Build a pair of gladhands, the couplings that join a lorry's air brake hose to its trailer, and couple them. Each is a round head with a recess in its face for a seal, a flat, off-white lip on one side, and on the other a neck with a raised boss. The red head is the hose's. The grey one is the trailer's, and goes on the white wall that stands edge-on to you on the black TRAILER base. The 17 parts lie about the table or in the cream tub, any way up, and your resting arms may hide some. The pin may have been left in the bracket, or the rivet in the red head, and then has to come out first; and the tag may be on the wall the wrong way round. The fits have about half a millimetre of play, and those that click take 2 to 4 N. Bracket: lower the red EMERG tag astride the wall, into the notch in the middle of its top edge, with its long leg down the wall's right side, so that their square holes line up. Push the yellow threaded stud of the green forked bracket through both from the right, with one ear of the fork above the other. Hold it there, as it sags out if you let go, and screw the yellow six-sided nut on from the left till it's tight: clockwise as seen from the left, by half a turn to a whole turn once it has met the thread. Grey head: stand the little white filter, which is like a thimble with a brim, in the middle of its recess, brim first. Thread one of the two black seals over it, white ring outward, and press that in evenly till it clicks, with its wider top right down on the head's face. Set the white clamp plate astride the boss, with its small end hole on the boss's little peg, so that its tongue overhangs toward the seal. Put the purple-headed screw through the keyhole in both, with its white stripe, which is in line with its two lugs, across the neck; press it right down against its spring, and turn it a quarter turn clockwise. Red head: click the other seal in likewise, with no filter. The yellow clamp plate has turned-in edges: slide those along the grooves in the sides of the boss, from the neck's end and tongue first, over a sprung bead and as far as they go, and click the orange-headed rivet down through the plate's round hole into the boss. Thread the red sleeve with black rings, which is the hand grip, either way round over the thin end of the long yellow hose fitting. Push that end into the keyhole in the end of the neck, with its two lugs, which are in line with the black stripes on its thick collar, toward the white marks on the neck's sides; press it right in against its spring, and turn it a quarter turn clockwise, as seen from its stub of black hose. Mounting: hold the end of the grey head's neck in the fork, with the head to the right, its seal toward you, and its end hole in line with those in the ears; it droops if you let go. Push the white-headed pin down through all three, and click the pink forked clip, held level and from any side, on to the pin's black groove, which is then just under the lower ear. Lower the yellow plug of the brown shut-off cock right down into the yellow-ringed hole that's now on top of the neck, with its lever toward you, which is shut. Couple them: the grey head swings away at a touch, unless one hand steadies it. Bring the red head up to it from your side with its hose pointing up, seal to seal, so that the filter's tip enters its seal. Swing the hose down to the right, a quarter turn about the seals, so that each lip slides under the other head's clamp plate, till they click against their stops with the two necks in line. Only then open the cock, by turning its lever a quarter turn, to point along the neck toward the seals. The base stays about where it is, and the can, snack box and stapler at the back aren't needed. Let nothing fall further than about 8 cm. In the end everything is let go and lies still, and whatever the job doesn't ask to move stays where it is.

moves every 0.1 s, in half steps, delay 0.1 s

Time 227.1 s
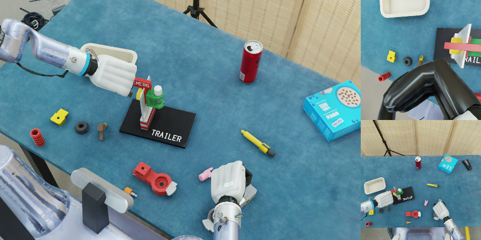C557 R533757364509599512478490597034e544697258 L458733426476594522594528481029e385634399

R484526486507460463508 L603454511550466486500e470816523
R486530485507456458507e552466531 L620422546562450471500e555818509
R487534490509450454506e573462561 L612414567558430457500e609794482
R488534496512452458505 L598422560544420449500e645756453
R495538503509470473500 L566456539526422451500e639698428
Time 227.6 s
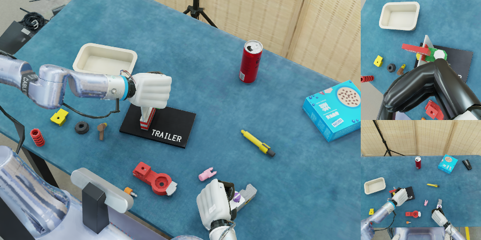C557 R529765360533591527443496582039e547695259 L479730425476586545597524506029e386680403

R499542506504486488500 L536500516511434460500e613630424
R497524507502494496500 L508538509504468483500
R495506503 L496550512503494498500
R495498503 L490532511
R496502500 L497510502e497494507
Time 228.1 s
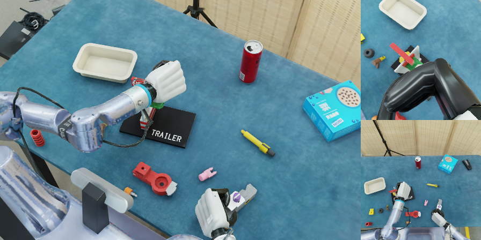C557 R530772361538586533435500576039e549696266 L485733430479587544591500542029e403707391

R496502500 Le504492510
hold
hold
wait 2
R502514503 L498516504
R506528506 L497530507
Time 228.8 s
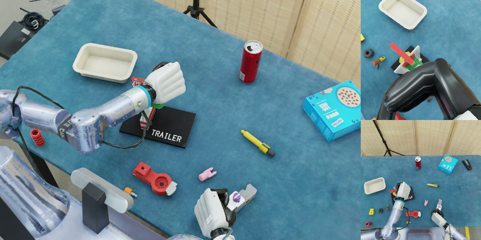C557 R529772361538586533434500575040e549697266 L485734430480587545591500542030e402706392

R506530506 L495534508503498501500
R503526505 L497530507
R501522506 L498524504e497490511
R500518504 L498520504e499484517
R500508504500500500494 L499508506503502501493
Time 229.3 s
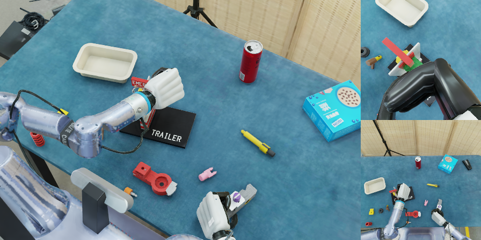C557 R531779362538586533434500575040e548701270 L484741431479587545590499543030e400707391

R501504502500500500494 L499504503501502502493
R501502502500500500491 L498502501500500500491
R501502502500500500492 L498502501500500500493
R500500500500500500468 L500500500500500500481e507486515
R500500500500500500471 L500500500500500500482e508484516
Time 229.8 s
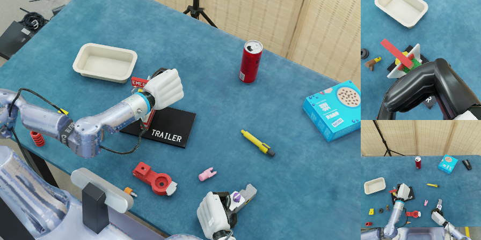C557 R531780363538586533434500575032e547702271 L484742432479587545591499542020e400705392

R500500500500500500474 L500500500501500502486
R500500500500500500474 L500500500500500500486
R500500500500500500474 L501500502500500500486
hold
hold
